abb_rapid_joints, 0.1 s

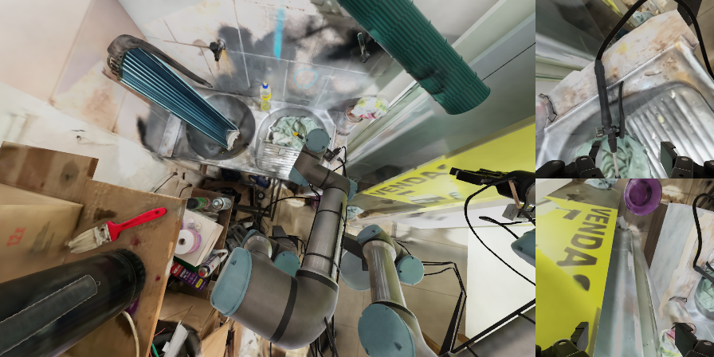R joints 46 -126 111 -95 -71 -40, 375 -311 408, 46 0 -89, 1 100 1, 88. L joints 64 -87 119 -138 -99 -75, 510 102 157, 18 -26 -95, -71 63 -30, 64. Camera 249 330 975, 15 1 -99, 3 -100 -1
T_ROB_R: MoveAbsJ [45.6,-125.7,110.7,-95.0,-71.1,-40.3], vmax, fine, tool0;
T_ROB_R: g_MoveTo 87.6;
T_ROB_L: MoveAbsJ [64.0,-87.2,119.0,-137.9,-98.7,-75.0], vmax, fine, tool0;
T_ROB_L: g_MoveTo 63.8;

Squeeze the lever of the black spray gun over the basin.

T_ROB_L: MoveAbsJ [62.7,-74.4,118.6,-151.3,-102.8,-85.5], vmax, fine, tool0;
T_ROB_L: g_MoveTo 63.6;
